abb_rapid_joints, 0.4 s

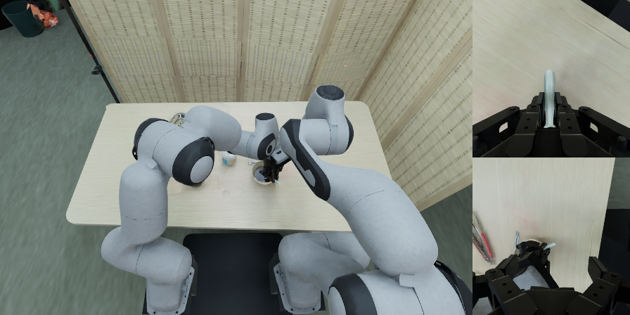R joints 1 -40 1 -153 -1 113 46, 337 -245 317, 2 -2 -100, -100 -2 -2, 85. L joints -18 27 -27 -119 -14 139 69, 370 -183 85, -30 -21 -93, -56 83 -1, 13. Camera -146 19 1106, 52 -3 -85, -2 -100 2
T_ROB_R: MoveAbsJ [0.8,-40.2,0.8,-152.7,-1.0,113.4,45.9], vmax, fine, tool0;
T_ROB_R: g_MoveTo 85.0;
T_ROB_L: MoveAbsJ [-17.6,27.2,-26.8,-119.4,-13.7,138.6,69.5], vmax, fine, tool0;
T_ROB_L: g_MoveTo 12.7;

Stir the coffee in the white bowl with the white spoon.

T_ROB_L: MoveAbsJ [-18.6,26.6,-25.7,-119.5,-11.7,138.6,67.0], vmax, fine, tool0;
T_ROB_L: g_MoveTo 34.7;
